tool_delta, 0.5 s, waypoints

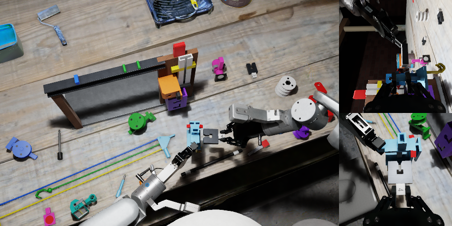R 166 890 301, -70 72 4, 6 0 100, 16. L 69 890 263, 71 -1 70, 0 100 2, 16. Camera 1067, 0 92 39, 100 0 0

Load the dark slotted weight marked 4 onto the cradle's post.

R522501516501500498484 L500500500500500500484
